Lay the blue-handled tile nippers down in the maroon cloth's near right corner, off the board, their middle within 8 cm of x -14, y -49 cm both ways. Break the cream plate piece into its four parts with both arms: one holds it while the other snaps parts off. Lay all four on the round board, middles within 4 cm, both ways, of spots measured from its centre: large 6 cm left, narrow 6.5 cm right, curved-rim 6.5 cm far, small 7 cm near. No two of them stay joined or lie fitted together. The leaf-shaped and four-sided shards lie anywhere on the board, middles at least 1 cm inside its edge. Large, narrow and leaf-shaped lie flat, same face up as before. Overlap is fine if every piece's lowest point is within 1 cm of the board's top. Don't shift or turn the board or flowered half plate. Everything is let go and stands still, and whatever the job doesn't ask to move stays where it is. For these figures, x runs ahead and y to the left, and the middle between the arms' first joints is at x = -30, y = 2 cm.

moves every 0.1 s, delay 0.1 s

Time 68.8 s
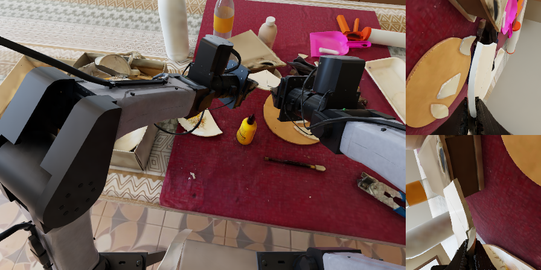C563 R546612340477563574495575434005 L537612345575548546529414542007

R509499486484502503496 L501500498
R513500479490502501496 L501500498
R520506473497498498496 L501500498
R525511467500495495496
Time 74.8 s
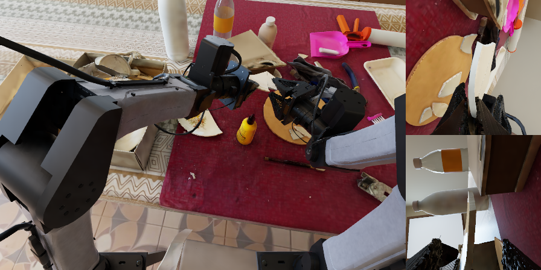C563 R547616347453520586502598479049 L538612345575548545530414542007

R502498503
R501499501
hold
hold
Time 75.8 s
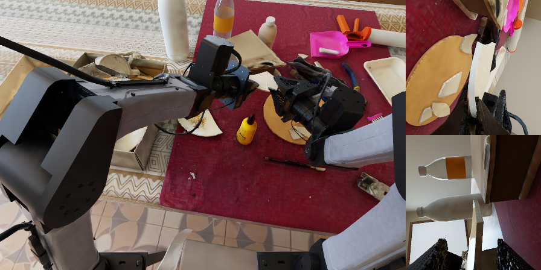C563 R548616348455519588499598479038 L538612344575548545530414542007

R499501499499500502494
hold
hold
hold
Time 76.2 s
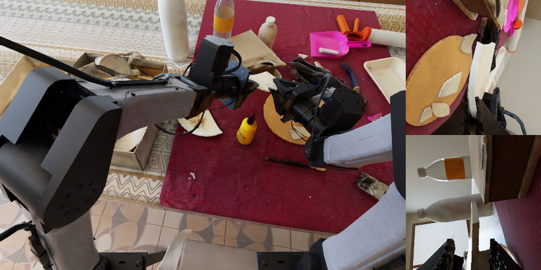C563 R548616348455518588497598478030 L538612344575548545530414542007

R499501499499500500488
R499502499499500500488
R500501499499500500494
R500502499
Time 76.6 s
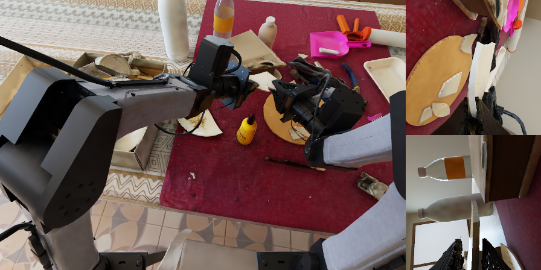C563 R548616348455518587497598478018 L538612344575548545530414542007

hold
hold
R501501499500500500482
R500501499500500500482
R500501499500500500494
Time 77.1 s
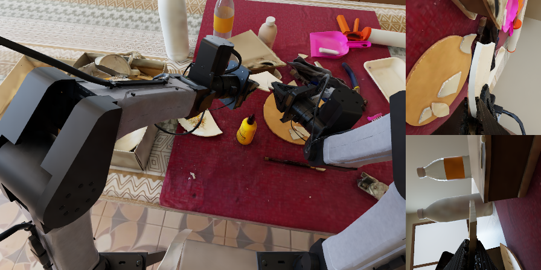C563 R548616348455519587497597478006 L538612345575548545530414542007

R500501499500500500495
R500500499500500499495
R500500499499499493495
R500500499498498487495
R500500499497497481495
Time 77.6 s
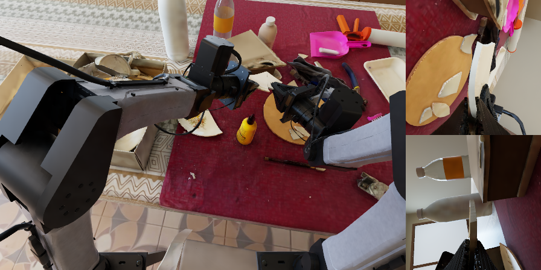C563 R548617348455520587498597476006 L538613344575549545530415542007

R502497500498496478495 L501497501
R504496501498495476495 L501496502
R506496501498495474495 L501496503
R518497499499496479495 L501496502
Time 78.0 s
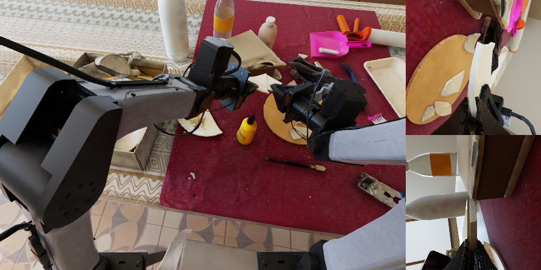C563 R548617347456531584514595472006 L537613344575550544531415543007

R530498497500497485495 L501496502
R540501495499496491495 L501496502
R544501493498494496495 L501496502
R527496495499492498495 L502496501
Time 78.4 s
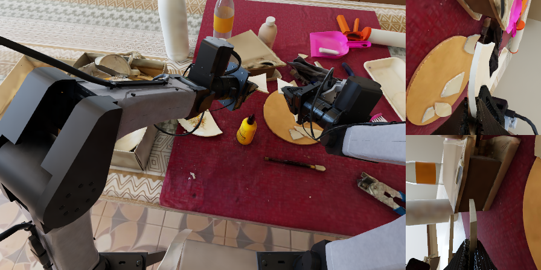C563 R559619347462540584527591469006 L537613344575550544531415543007

R521501493497489500495 L506498501502505499493
R522509490495488501495 L510500500502511499493
R527512489493487502495 L513502500502515499493
R534513487493488502495 L516508498501518500493
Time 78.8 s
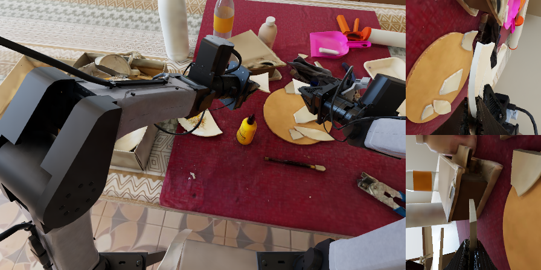C563 R570620346461543581530590468006 L539611344577547542531414539007

R531513485492487503495 L514521496498519503493
R528513484492486504495 L513530492495519505493
R527516482492486505495 L515532489495522505493
R525519481492487506495 L518532486495525505493
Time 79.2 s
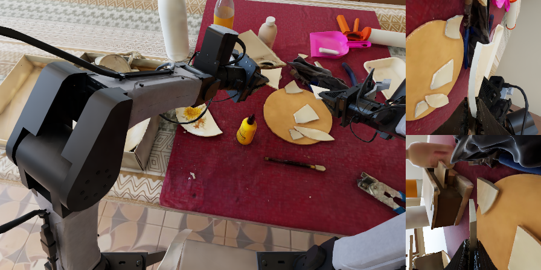C563 R586624345458549576534586463006 L544609344584544532535411529007

R514520482493488506495 L519532485495526505493
R504519483495490507495 L518535482494526505493
R492517487497492508495 L514540479493523505493
R488515491500494508495 L511545478493520505493
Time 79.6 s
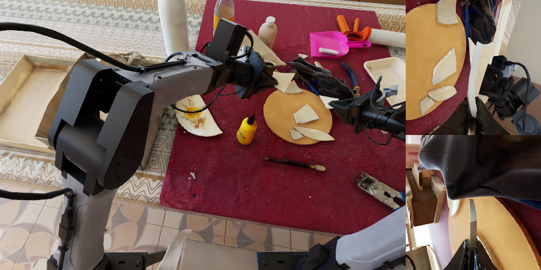C563 R594632342453555569537583459006 L551611344588544514542411518007

R491506495501495507495 L505549479492515505493
R492502495501497506495 L502551481492511505493
R493502495500497506525 L501549482492508504493
R493502495500498506525 L501546485493506503493
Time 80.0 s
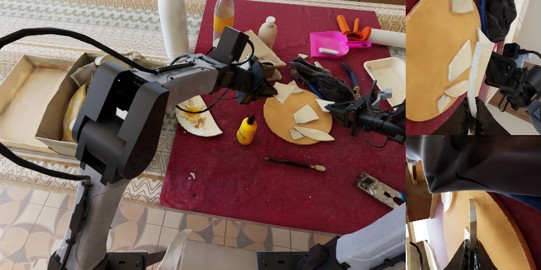C563 R593634341451554568538584461009 L552620341588547504546412514007

R500502488500498506518 L501545486493504502493
R507500481500498506500 L501546487494504502493
R511499475500498506500 L500541487494504502493
R512498474500498506500 L500535487494504502493
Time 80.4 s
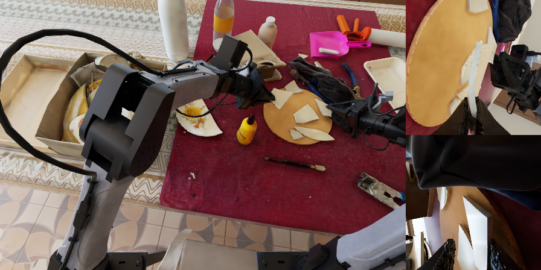C563 R595636339451554568538584460029 L552625341588547503547413514007

R509480479500497506500 L500530487494504502523
R505465484501497506500 L500527487494503502523
R503454487501497506500 L500528487494503502518
R504447485501498506515 L492526488493503502500
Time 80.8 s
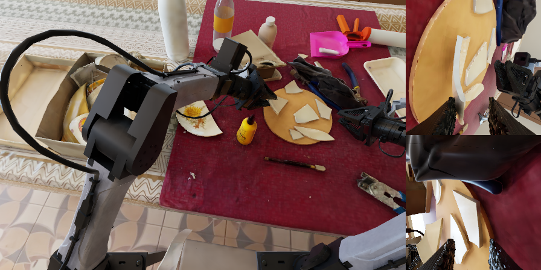C563 R601634333450555567537583459029 L552627341588547503547413513029

R507439484502498505515 L484524491494503502500
R509435484503498504508 L478516495495502502500
R510435483503499504516 L476508498496501501500
R508437481503498506516 L473503500497500501500
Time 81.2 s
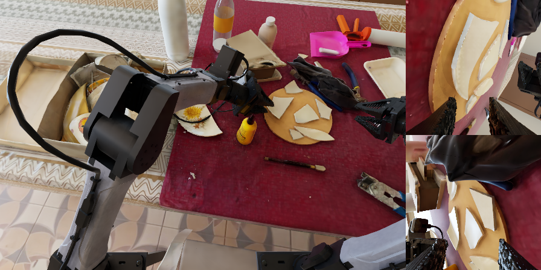C563 R607623330450556567538583459047 L550631338588548499548413514029

R506440480502499506509 L474499498497500501500
R499452484502499506500 L476480497
R491468487501499508500 L476461497
R486477491501499508500 L478452498499500500500
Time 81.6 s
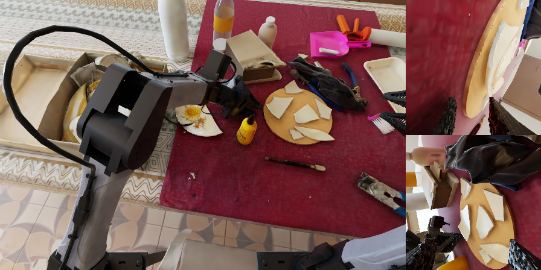C563 R612612327451555567539583460059 L543635339587549498549414517029

R489478494502499506500 L474445498500498500508
R491478496503500505500 L471447496498496500508
R492478497503500505500 L472457493497496501505
R494479497503500504500 L470460493496494501512
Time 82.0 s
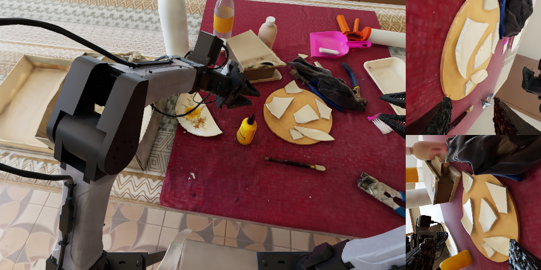C563 R610611326448554566537584460059 L538622340588548502547413515037

R496482498502500503500 L470463493495494501512
R498487498 L471464493495493502506
R498494499 L477470495495494501500
L480474493495494501511
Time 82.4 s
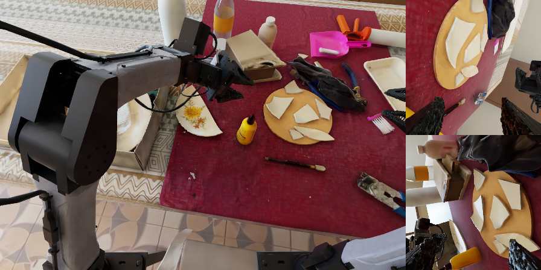C563 R609606325447551567534586462059 L531612341588547506546412516048

R500502500 L482479492494494502511
R500503500 L482480492494494502506
R501503500 L483479494495494502500
R501503500 L483480495495494502500
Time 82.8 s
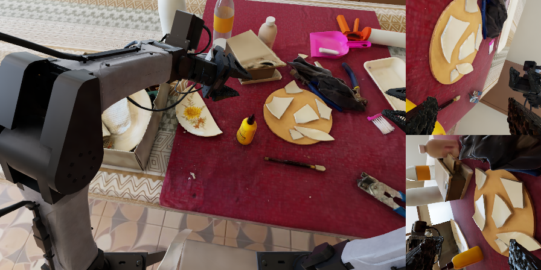C563 R609606325446551567534586462059 L528608340588547508545412518059

R501502500 L484483495495494502500
R501503500 L484485495495494503500
R501503500 L484486495495494503500
R501502500 L484485496495494503500
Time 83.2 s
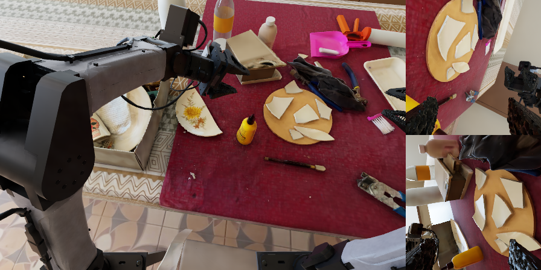C563 R609606325446551567534586462059 L526605340588546510544412519059

R501502500 L486487496496495503500
R501502500 L487489496496495503500
R501502500 L489491496496496503500
R500502500 L489491496496496503500
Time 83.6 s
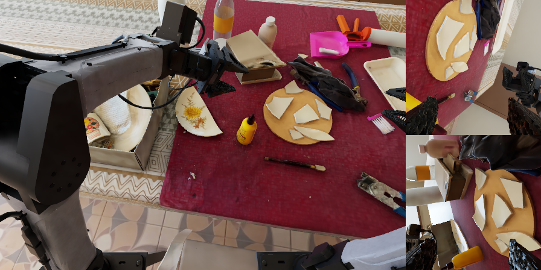C563 R609606325446551567534586462059 L525603340588546511544412520059

R500502500 L489491496496496502500
R501502500 L490491497497496502500
R501502500 L491492497497496502500
R500502500 L495496498498498502500
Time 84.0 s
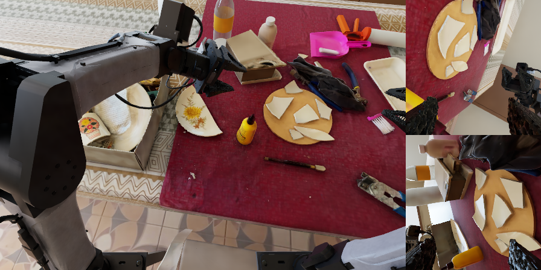C563 R609606325446551567534586462059 L523601339587547512544413522059

R501502500 L497501498497499501500
R500502500 L499505499
L500503500
L500503500
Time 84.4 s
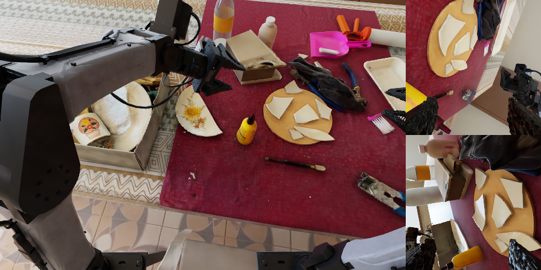C563 R609606325446551567534586462059 L522600339587548512545414525059

L501503500
L501503500
L501502501
L501502501
L501502501
L501502501
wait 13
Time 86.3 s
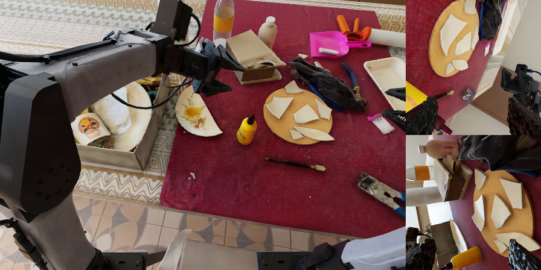C563 R609606325447551567534586462059 L522601339586549512545414526059

hold
L500498500
hold
hold
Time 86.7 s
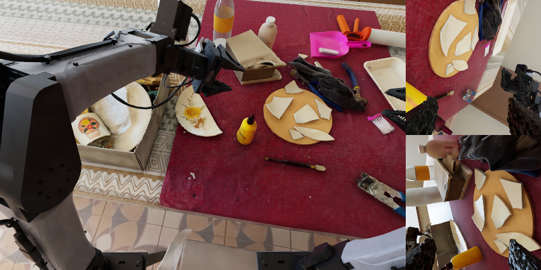C563 R609606325447551567534586462059 L522601339587549512545414525059

done
